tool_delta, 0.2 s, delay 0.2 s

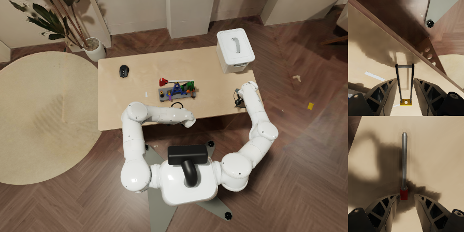R 488 1263 573, 21 96 21, -68 -1 73, 30. L -42 1242 440, -42 85 32, -62 0 -79, 23. Camera 1280, 0 94 33, 100 0 0

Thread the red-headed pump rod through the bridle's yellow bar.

R500498501501500500470 L500500500500500500477
